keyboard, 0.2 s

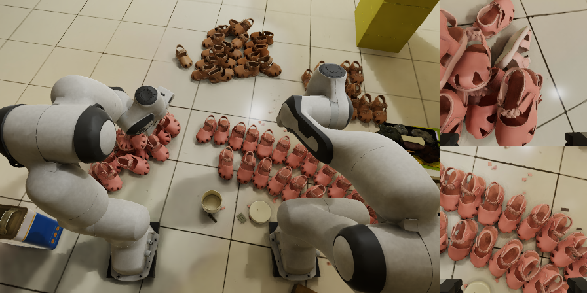R 305 787 505, 1 100 -1, 100 -1 3, 78. L -241 920 645, -6 93 36, 49 -29 82, 78. Camera 1109, 1 88 48, 100 -1 0

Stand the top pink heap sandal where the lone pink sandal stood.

L> x1
